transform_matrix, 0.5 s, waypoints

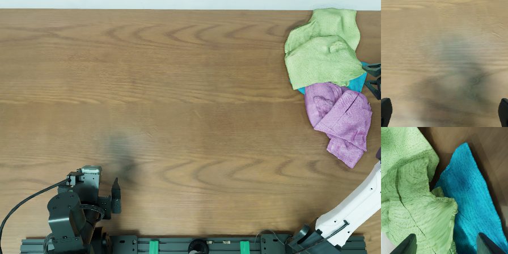R 478 -506 64, 65 34 -68, -57 -38 -73, 49. L 160 251 111, 78 -1 -62, -6 -100 -5, 90. Camera 20 36 908, 33 -2 -94, -1 -100 2
right matrix: 0.508 -0.568 0.647 0.478 -0.860 -0.382 0.339 -0.506 0.054 -0.729 -0.683 0.064; gripper: 0.049
left matrix: 0.618 -0.059 0.784 0.160 -0.079 -0.997 -0.012 0.251 0.782 -0.054 -0.621 0.111; gripper: 0.090

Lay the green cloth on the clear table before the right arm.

right matrix: 0.518 -0.574 0.634 0.485 -0.855 -0.378 0.356 -0.493 0.035 -0.726 -0.686 0.042; gripper: 0.048
